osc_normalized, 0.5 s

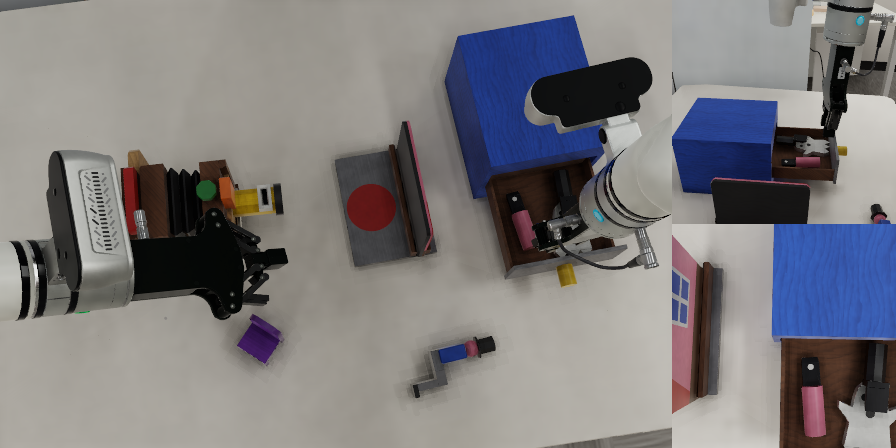R 333 -230 120, 5 1 -100, 11 -99 0, 25. L 332 55 211, 7 -84 -53, -100 -9 1, 0. Camera 168 24 921, 26 -4 -97, -14 -99 0

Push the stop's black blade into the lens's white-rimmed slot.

[0.142, 0.071, -0.038, -0.004, 0.035, 0.022, 0.21, 0.000, 0.000, 0.000, 0.000, 0.000, 0.000, 1.00]
